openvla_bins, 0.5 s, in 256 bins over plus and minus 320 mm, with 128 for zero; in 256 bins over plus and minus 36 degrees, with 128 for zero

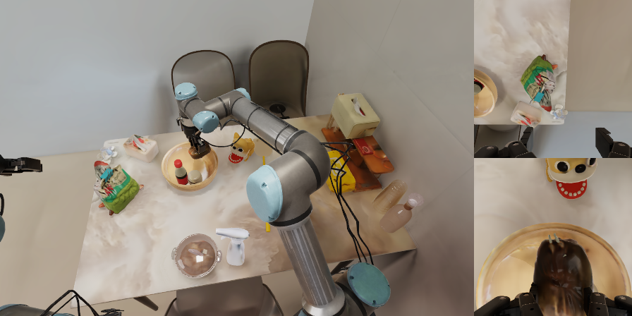R -176 -36 1128, 0 63 78, 58 64 -51, 50. L -574 32 702, -8 13 99, -99 12 -9, 73. Camera 1020, 0 -62 -78

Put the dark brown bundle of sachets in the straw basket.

129 133 135 129 129 129 27 128 128 128 128 128 128 213
